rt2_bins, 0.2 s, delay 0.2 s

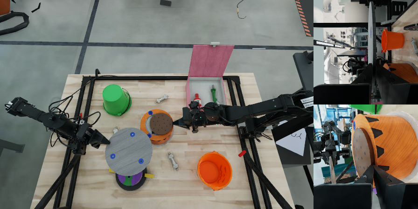R 6 -68 179, 1 93 -37, -1 -37 -93, 0. L -90 215 238, -34 -94 0, 0 0 -100, 4. Camera -254 5 919, 44 1 -90, -1 -100 -2

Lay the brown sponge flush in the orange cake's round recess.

0 128 131 128 128 128 128 255 128 128 128 128 128 128 255
